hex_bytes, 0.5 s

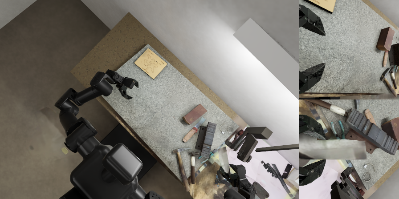R 520 1294 -236, -10 92 39, 98 1 22, 57. L -85 1277 258, 51 82 -27, -47 0 -88, 78. Camera 1407, 1 99 16, 100 -1 0

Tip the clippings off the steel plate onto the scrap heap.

B0A5477BF84B5BE6FB9358008008008008008002BB
